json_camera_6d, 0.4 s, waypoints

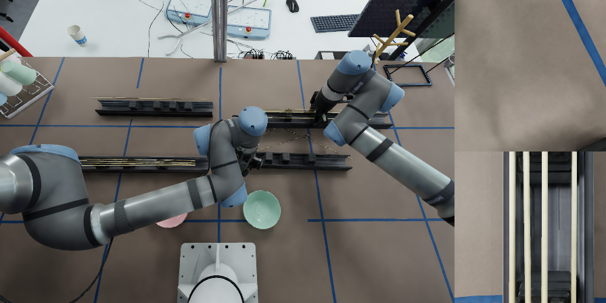R 358 -138 860, -2 37 93, 0 93 -37, 58. L 51 47 802, -6 42 91, -91 -40 13, 88. Camera 808, 2 -37 -93
{"right": {"position": [0.358, -0.138, 0.860], "rotation": [1.000, 0.009, 0.022, 0.000, 0.928, -0.374], "gripper": 0.058}, "left": {"position": [0.051, 0.047, 0.802], "rotation": [-0.421, 0.813, -0.402, -0.905, -0.405, 0.130], "gripper": 0.088}}

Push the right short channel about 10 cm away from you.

{"right": {"position": [0.361, -0.170, 0.810], "rotation": [1.000, 0.010, 0.023, -0.001, 0.929, -0.370], "gripper": 0.018}, "left": {"position": [0.052, 0.059, 0.822], "rotation": [-0.420, 0.811, -0.407, -0.905, -0.404, 0.131], "gripper": 0.087}}
